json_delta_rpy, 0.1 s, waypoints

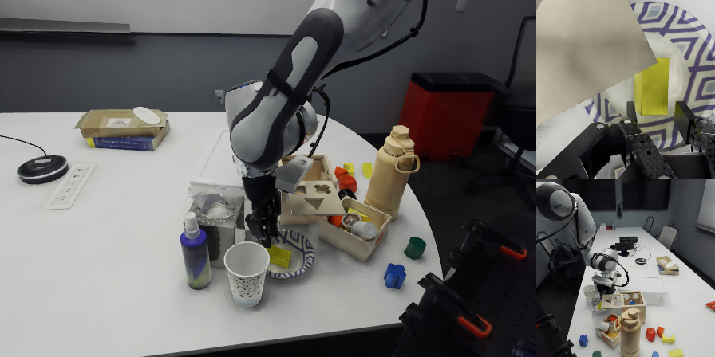R 534 126 62, -28 1 -96, -37 92 12, 41. Camera 166 518 592, 58 -59 -56, -70 -71 3

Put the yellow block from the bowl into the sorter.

{"arm": {"position": {"x": -3.0, "y": 4.9, "z": 5.7}, "rotation": {"roll": -0.1, "pitch": 1.4, "yaw": -2.1}}}
